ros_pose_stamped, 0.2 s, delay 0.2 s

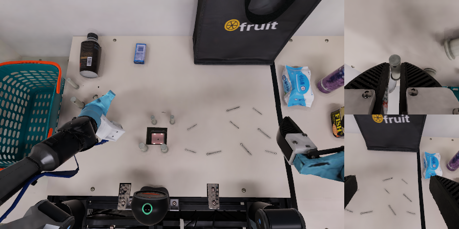R 199 -282 332, 77 2 -64, 4 -100 2, 96. L 334 225 54, 58 16 -80, -64 70 -32, 13. Camera 107 -24 691, 29 1 -96, 1 -100 -1
right_pose: {position: {x: 0.1993, y: -0.2820, z: 0.3317}, orientation: {x: 0.905, y: 0.023, z: 0.426, w: 0.002}}
right_gripper: {position: 0.0956}
left_pose: {position: {x: 0.3342, y: 0.2255, z: 0.0540}, orientation: {x: -0.385, y: 0.867, z: -0.044, w: 0.314}}
left_gripper: {position: 0.0127}

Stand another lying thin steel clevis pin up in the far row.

right_pose: {position: {x: 0.1994, y: -0.2822, z: 0.3319}, orientation: {x: 0.904, y: 0.023, z: 0.426, w: 0.002}}
left_pose: {position: {x: 0.3262, y: 0.2064, z: 0.0659}, orientation: {x: -0.511, y: 0.796, z: -0.159, w: 0.281}}
left_gripper: {position: 0.0000}
